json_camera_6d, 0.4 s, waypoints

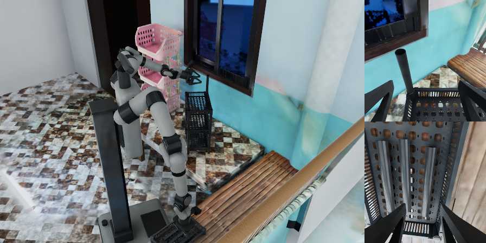R 7 563 1644, -4 79 61, 72 45 -53, 42. L 116 -289 2176, 95 22 23, 7 57 -82, 81. Camera 1482, 0 -83 -56
{"right": {"position": [0.007, 0.563, 1.644], "rotation": [0.694, -0.415, 0.588, 0.718, 0.447, -0.533], "gripper": 0.042}, "left": {"position": [0.116, -0.289, 2.176], "rotation": [0.314, -0.790, -0.526, 0.067, 0.572, -0.818], "gripper": 0.081}}

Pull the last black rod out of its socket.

{"right": {"position": [0.006, 0.563, 1.644], "rotation": [0.694, -0.414, 0.588, 0.718, 0.448, -0.532], "gripper": 0.042}, "left": {"position": [0.122, -0.308, 2.205], "rotation": [0.332, -0.815, -0.475, 0.202, 0.554, -0.808], "gripper": 0.082}}
